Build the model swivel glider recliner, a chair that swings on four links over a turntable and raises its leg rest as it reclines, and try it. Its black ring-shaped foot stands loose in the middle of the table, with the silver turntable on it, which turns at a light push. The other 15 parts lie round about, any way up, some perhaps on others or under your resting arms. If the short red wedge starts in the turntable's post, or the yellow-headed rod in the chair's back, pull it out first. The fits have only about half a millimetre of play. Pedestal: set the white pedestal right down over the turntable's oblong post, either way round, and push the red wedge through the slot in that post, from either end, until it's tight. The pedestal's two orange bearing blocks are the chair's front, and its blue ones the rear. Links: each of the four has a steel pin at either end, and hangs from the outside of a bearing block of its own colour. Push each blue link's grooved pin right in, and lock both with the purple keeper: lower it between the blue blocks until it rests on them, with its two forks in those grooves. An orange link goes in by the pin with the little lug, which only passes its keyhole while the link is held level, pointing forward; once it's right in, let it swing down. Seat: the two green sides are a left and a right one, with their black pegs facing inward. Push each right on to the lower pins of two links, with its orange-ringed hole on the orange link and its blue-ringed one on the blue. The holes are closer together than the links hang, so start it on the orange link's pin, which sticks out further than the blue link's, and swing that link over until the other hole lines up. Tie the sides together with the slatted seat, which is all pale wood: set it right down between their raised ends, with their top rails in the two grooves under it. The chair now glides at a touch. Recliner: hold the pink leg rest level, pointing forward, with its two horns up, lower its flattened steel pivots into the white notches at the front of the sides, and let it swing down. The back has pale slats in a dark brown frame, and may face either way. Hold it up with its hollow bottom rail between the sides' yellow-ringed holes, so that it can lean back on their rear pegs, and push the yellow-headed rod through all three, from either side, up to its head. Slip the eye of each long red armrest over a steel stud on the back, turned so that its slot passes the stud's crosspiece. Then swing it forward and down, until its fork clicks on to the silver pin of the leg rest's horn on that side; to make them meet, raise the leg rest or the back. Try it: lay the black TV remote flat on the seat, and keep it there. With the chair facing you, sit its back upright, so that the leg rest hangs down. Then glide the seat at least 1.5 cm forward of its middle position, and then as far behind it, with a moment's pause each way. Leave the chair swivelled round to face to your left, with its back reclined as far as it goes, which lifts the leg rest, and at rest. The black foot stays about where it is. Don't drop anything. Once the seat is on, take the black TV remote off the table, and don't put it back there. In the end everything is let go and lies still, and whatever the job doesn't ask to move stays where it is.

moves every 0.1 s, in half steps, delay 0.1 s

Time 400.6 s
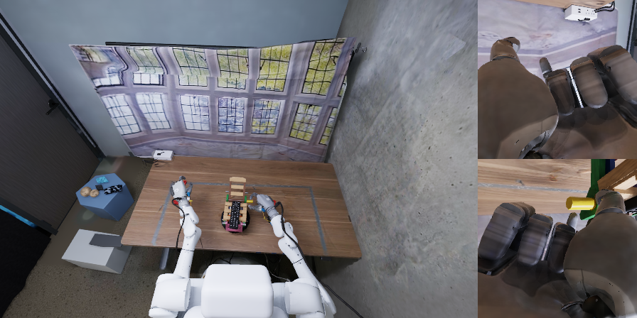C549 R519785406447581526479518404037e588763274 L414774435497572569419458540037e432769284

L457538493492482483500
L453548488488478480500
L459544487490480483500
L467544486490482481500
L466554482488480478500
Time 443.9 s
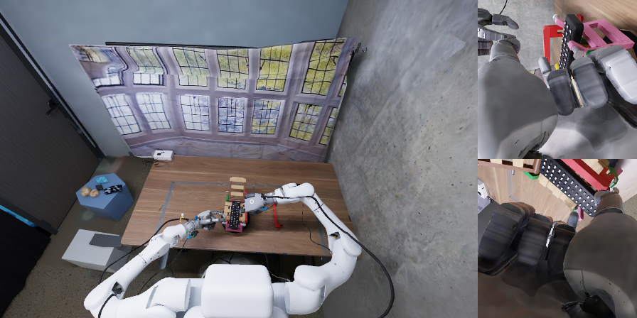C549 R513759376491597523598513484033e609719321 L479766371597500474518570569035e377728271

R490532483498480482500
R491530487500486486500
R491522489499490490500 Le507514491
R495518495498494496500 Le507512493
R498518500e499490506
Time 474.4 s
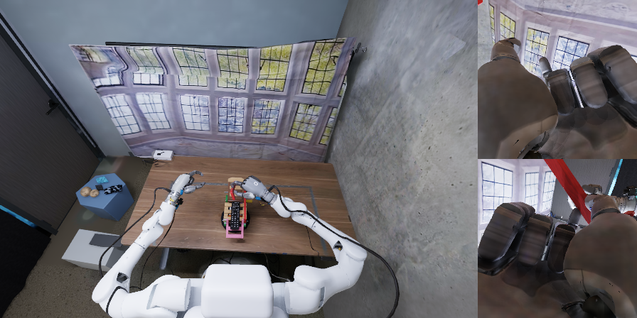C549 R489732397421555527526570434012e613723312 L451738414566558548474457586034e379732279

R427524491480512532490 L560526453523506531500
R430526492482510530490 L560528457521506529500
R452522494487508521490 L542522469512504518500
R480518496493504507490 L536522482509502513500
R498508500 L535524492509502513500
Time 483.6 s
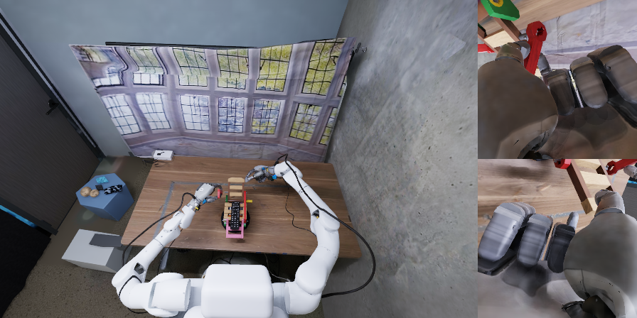C549 R512763432429553454498433426034e592711340 L473771416552575542499452588013e387742291

R498504500
R498504498
R496502498
R498502498
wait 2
R491508495 L506502501
R483514492498498502500 L510502503
R483516488 L512502503
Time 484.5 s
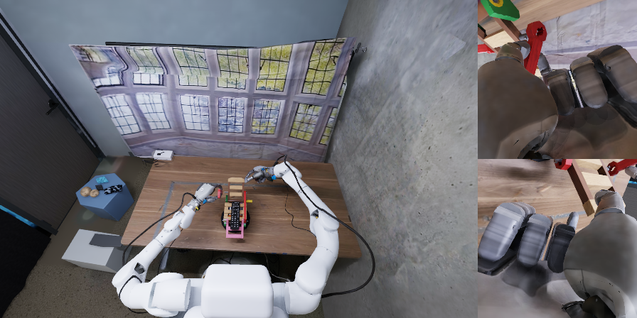C549 R511764431429553454498433426035e591712340 L473771416552575542499452588013e387743291

R487514490 L508500503
R493508495 L504500502
R495506495
R493506495
R489508493
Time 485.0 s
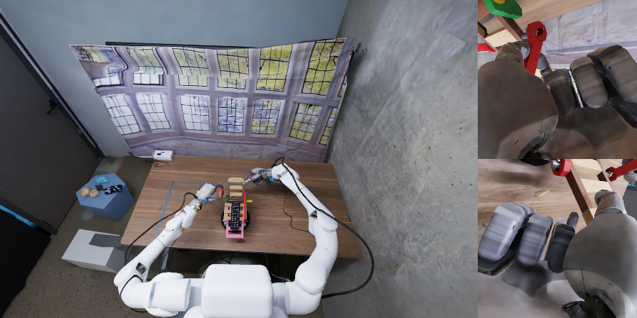C549 R508767430429552453499432427035e591713340 L475771416552575542499452587013e388743292

R493506493
R497502496
hold
R502500500500502500464
R502500500500502500464
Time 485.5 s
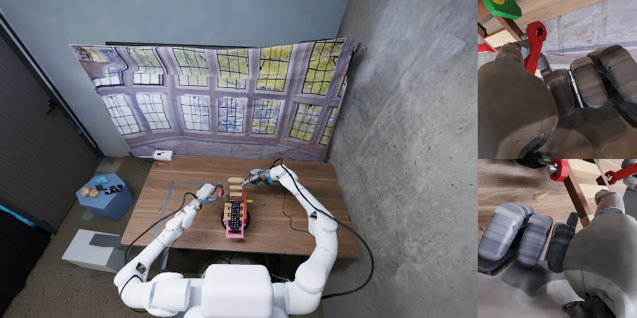C549 R507768429429552453499432427022e591714340 L475771416552575542499452588012e388743292

R502498500500500502491
R502500500500500502493
R500500500500500500493
R500500500500500500493
hold
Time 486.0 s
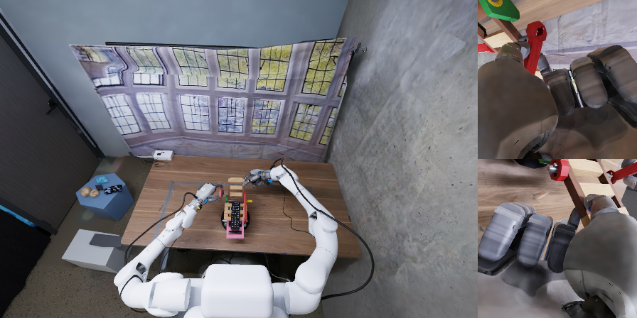C549 R507768429428552453499432427009e591714339 L475771416552575542499452588012e388743292

R500502502
hold
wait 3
L502496496500500504490
L507492495499500508490
L509490493501502506490
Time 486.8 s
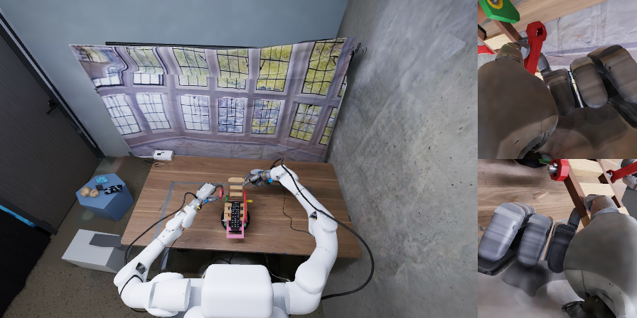C549 R507768429428552453499432427009e591714340 L475771416550576541500452588012e388743292

L506492497
L504496498
L506496499
L506498499
L508498499
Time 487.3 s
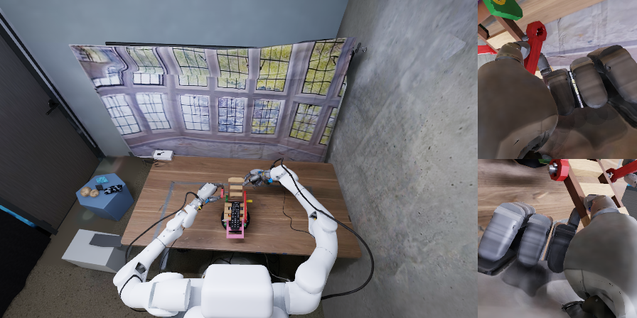C549 R507768429428552453499432427009e591714340 L476771416549577542501452588012e388743292

L512496499
L516496498
L521496496
L517498496
L510498497
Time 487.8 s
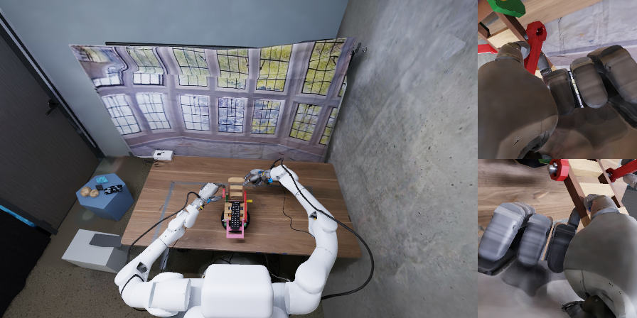C549 R507768429428552453499432427009e591714340 L478770416549577542501452588012e389744293

L504498498
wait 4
L508500499
L514500498
L516500498
L516500498
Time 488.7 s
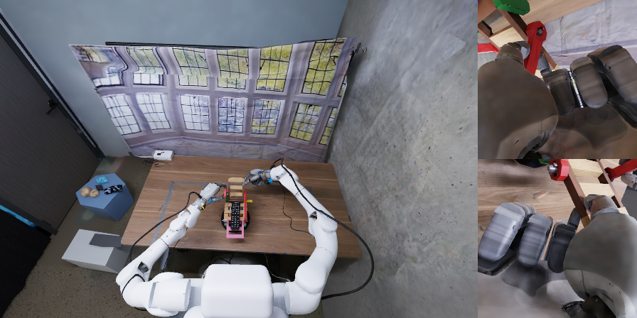C549 R507768429428552453499432427009e591714340 L480770416549577542501452588012e389745293

L510500499
L506500499
hold
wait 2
L500502496512500499490
L501502492526500501490
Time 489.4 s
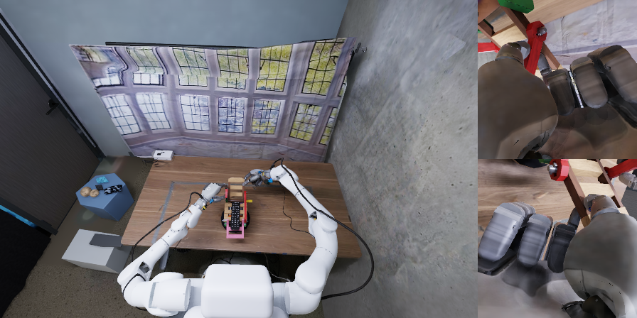C549 R507768429428552453499432427009e591714340 L482770416549576543501450587012e390746293

L501506490532500500490
L501506490532502498490
L501506492530502498490
L501506492530500500490
L501508492518500500514
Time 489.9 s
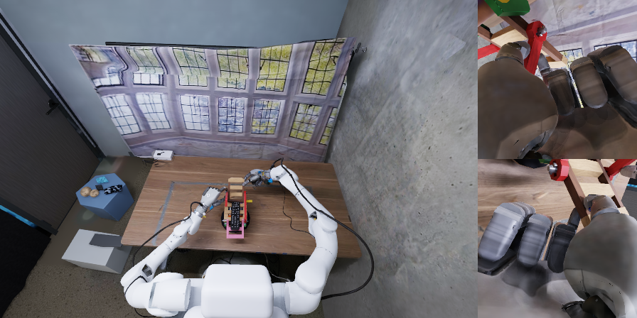C549 R507768429428552453499432427009e591714340 L482771414549562562502429570012e393749291

L501510490506500499511
L501514490500500500508
L499516492
L497516494
L495516493
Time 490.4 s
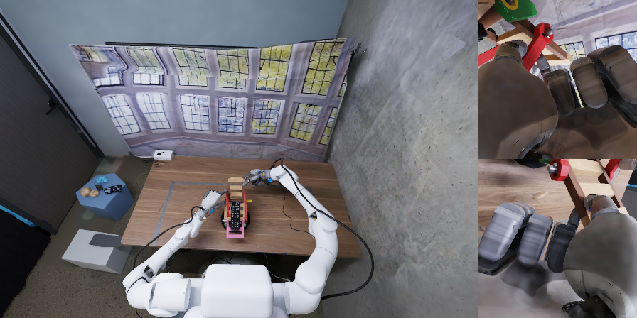C549 R507768429428552453499432427009e591714340 L483773412549558565502425566019e394750291

L494514497500500500509
L496508500500500500509
L498504502500500500505
hold
hold
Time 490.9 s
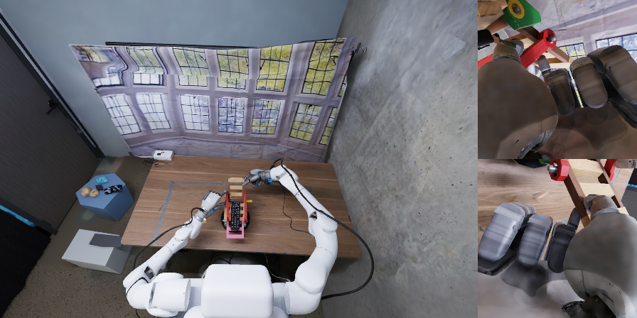C549 R507768429428552453499432427009e591714340 L482775411549558565502425566026e395751290

hold
hold
hold
hold
hold
hold
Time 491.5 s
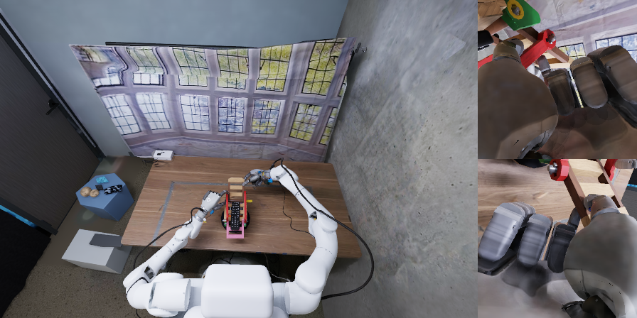C549 R507768429428552453499432427009e591714340 L482775411549558565502425566027e394751290

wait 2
L482500498
L466502496
L470504498
L470504498
L470500498
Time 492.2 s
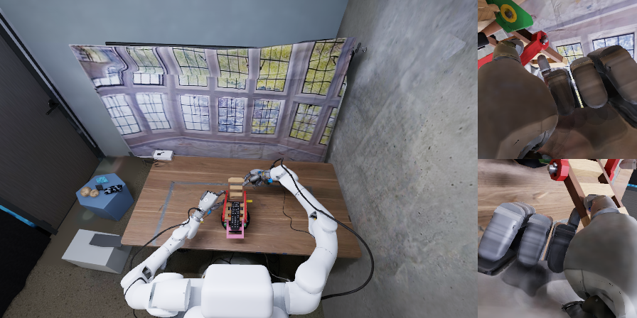C549 R507768429428552453499432427009e591714340 L478775411550558565502425566027e393749290

L468500498
L480504498
L484502498
L484500498
L480498498
